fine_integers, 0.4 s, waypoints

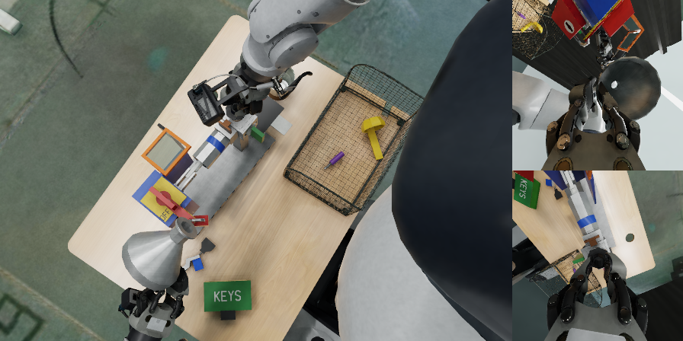R 413 -125 306, 18 33 -93, 88 -48 0, 21. L 331 201 326, 16 -99 0, 76 12 64, 3. Camera 220 101 1107, 11 -17 -98, -84 -54 0
41252,-12507,30637,-25010,-14828,-4860,2145,33065,20129,32647,13894,7918,-5645,344

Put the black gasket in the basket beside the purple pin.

41252,-12507,32637,-25040,-14825,-4801,0,33093,20134,32671,14021,7828,-5622,0
